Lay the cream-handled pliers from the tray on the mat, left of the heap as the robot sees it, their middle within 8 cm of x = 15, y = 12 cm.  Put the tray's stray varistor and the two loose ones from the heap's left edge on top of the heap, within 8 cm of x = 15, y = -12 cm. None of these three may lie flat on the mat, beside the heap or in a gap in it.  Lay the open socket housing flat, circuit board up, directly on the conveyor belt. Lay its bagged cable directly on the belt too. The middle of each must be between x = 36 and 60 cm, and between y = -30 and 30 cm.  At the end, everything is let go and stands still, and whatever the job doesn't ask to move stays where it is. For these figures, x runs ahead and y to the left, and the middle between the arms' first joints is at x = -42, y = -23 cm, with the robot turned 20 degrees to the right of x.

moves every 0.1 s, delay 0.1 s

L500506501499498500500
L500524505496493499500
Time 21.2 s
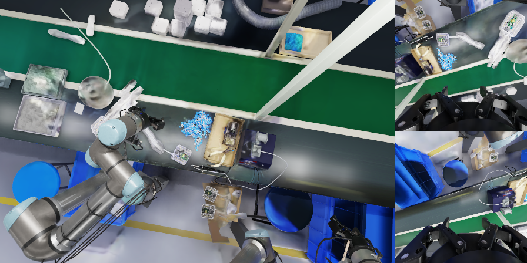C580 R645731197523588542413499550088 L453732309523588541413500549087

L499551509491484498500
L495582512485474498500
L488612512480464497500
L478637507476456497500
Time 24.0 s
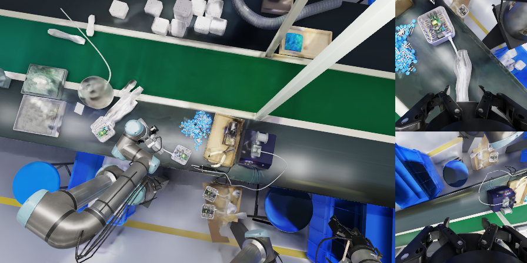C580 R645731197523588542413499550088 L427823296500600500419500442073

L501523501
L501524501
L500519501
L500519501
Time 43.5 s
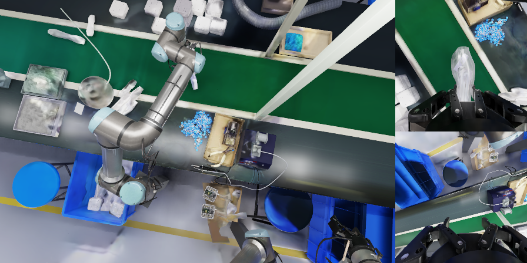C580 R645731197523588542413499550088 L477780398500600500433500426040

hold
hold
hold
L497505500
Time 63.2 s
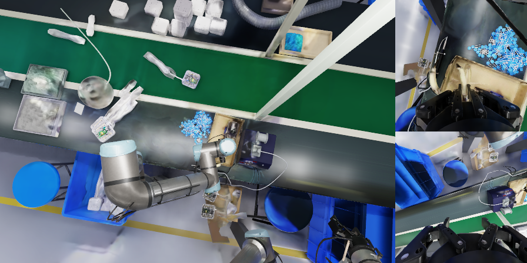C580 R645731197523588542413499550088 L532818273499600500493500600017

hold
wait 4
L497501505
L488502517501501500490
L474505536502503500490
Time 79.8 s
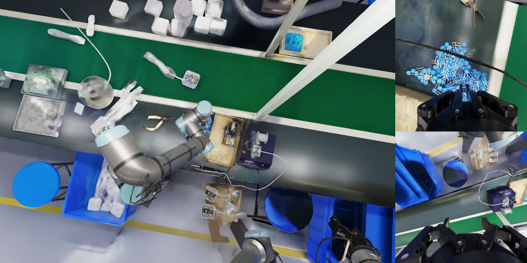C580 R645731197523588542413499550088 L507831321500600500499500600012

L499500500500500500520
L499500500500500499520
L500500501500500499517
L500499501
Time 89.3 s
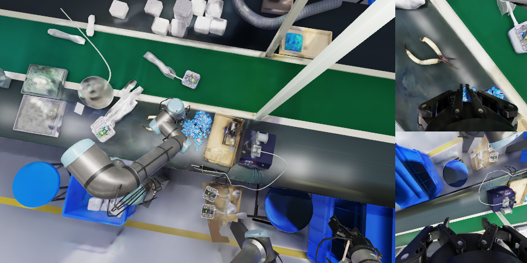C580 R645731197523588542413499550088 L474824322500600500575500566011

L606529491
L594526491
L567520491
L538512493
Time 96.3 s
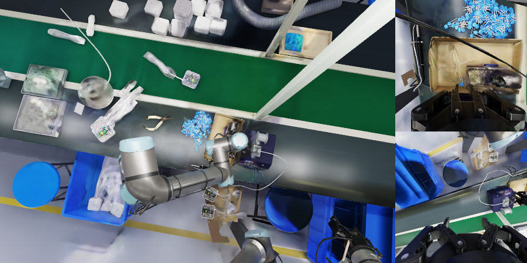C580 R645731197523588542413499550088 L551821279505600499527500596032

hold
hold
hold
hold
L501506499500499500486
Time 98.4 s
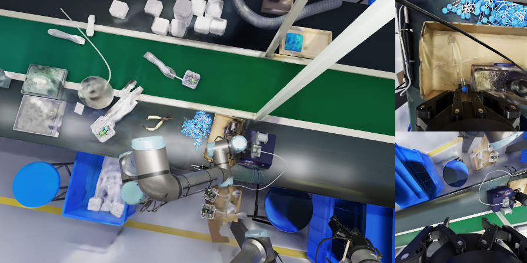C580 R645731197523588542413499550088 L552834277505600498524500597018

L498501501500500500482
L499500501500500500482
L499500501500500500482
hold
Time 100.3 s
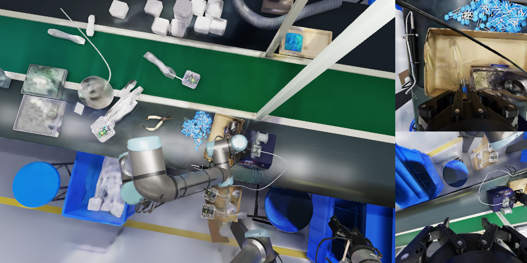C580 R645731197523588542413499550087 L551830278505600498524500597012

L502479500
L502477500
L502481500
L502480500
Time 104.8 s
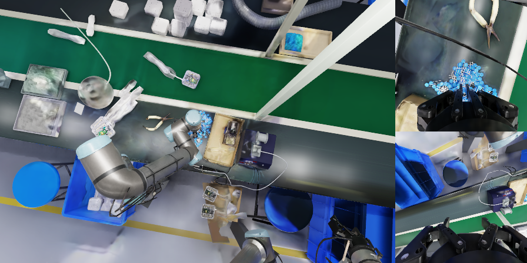C580 R645731197523588542413499550087 L495827309500600500492500600012

L500505499
L500505499
L500505500
L500505500
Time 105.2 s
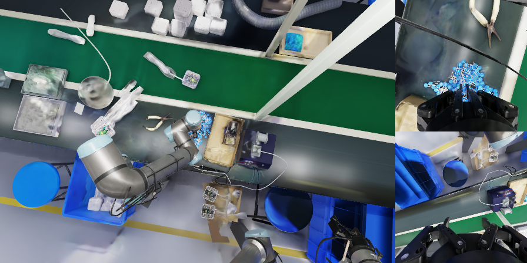C580 R645731197523588542413499550087 L495828309500600500492500600012

L500505500
L500505499
L500506499
L500506499
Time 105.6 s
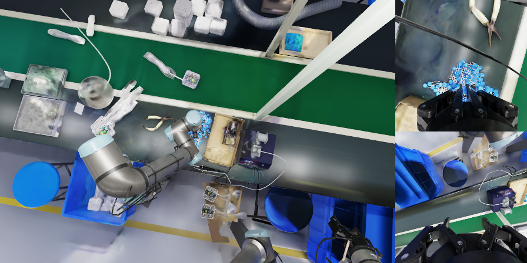C580 R645731197523588542413499550087 L495829309500600500492500600012

L500506499
L500505499
L500505499
L500504499
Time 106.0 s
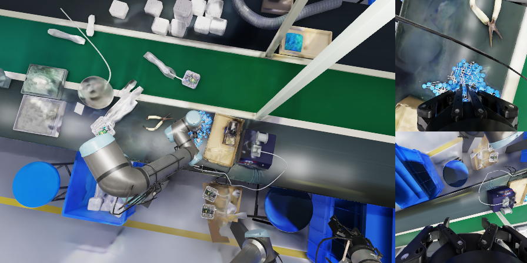C580 R645731197523588542413499550087 L495830309500600500492500600012

L500504500
L500503500
L500502500
hold
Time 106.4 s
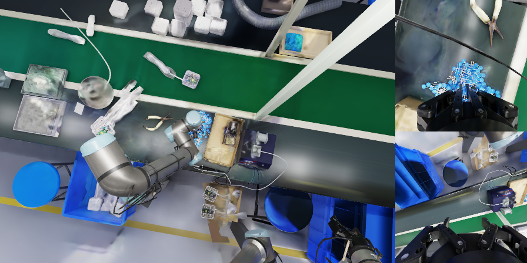C580 R645731197523588542413499550087 L495831309500600500492500600012

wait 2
L500501499500501500520
L500500499500501500520
L500500499500500500520
L500500500500500500520
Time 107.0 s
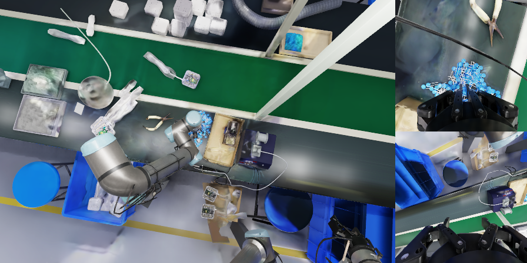C580 R645731197523588542413499550087 L495831309500600500493500600013

L500500500500500500517
hold
hold
hold
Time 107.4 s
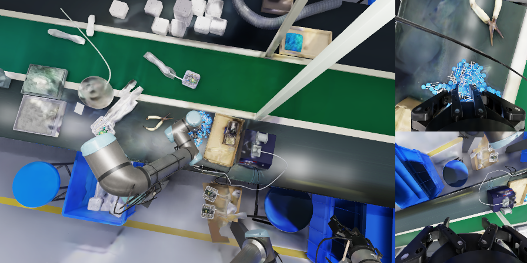C580 R645731197523588542413499550087 L495831308500600500493500600032

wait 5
L500494500
L500488500
L500485500
L501480500
L501478500
L501476500
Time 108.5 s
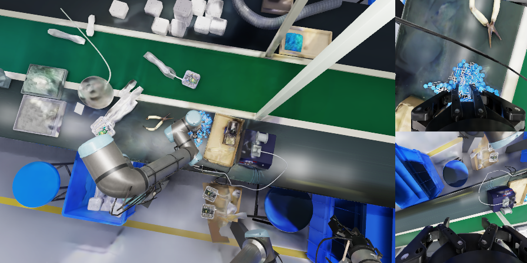C580 R645731197523588542413499550087 L495828308500600500493500600032

L501475501
L501475501
L501474501
L500474500
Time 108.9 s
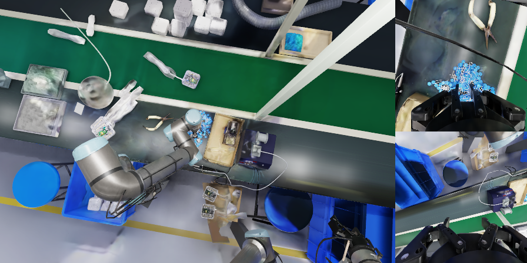C580 R645731197523588542413499550087 L495823308500600500493500600032

L500474500
L500474500
L500477500
L501477500500500500540
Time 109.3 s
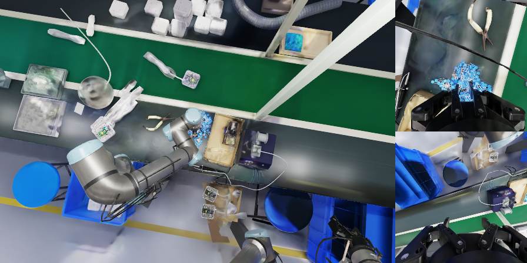C580 R645731197523588542413499550087 L494817308500600500493500600032

L501477501500500500540
L501482501500500500540
L501487501500500500540
L501492500500500500540
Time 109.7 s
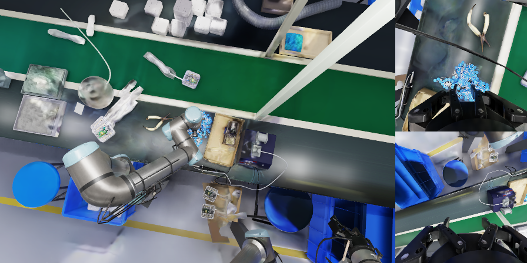C580 R645731197523588542413499550087 L495812308499600500493500600048

L500495500500500499532
L500497500500500499517
L500499500500500499516
L500500500500500500511
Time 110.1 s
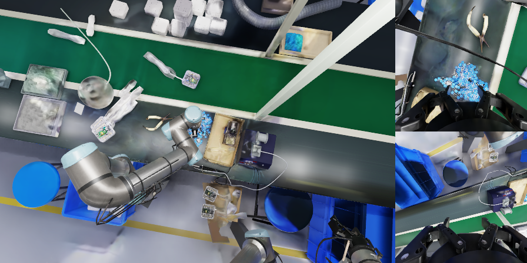C580 R645731197523588542413499550087 L495810308500600500493500600080

hold
hold
hold
hold
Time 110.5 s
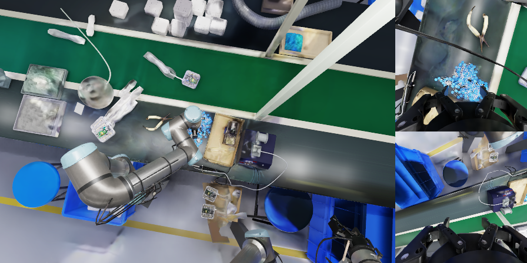C580 R645731197523588542413499550087 L495810308500600500493500600087

hold
hold
hold
hold
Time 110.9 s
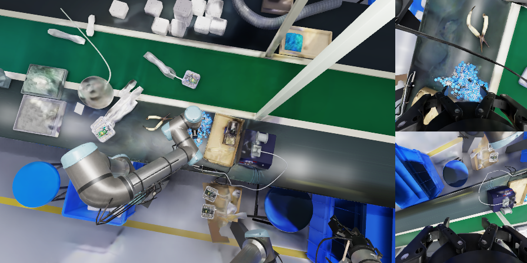C580 R645731197523588542413499550087 L495810308500600500493500600087

hold
hold
hold
hold
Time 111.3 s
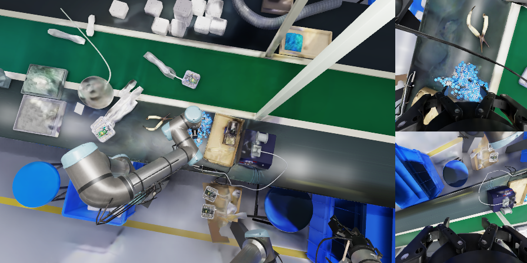C580 R645731197523588542413499550087 L495810308500600500493500600087

hold
hold
hold
hold
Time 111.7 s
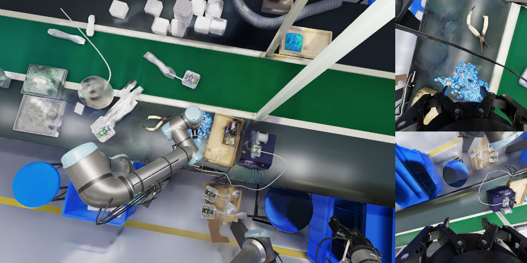C580 R645731197523588542413499550087 L495810308500600500493500600087

done
